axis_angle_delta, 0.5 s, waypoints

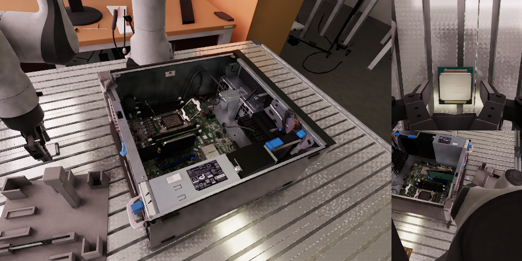R 464 -204 20, 0 0 -100, -88 -48 0, 60. Camera 796 146 525, -66 7 -75, -3 99 12

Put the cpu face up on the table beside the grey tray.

position: 0.0 0.0 6.3; gripper: 6.0
